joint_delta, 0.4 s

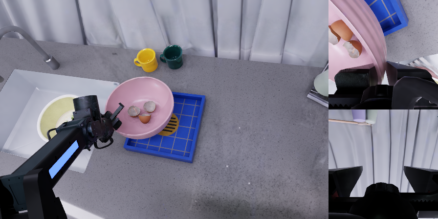R joints -2 1 -1 1 0 0, 248 -253 285, 100 -1 -5, 1 100 -1, 84. L joints 14 115 73 -18 1 -37, 456 364 136, 45 11 -89, -71 64 -28, 9. Camera 157 4 850, 44 24 -87, 11 -97 -21

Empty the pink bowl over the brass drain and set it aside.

L499494507513510494491
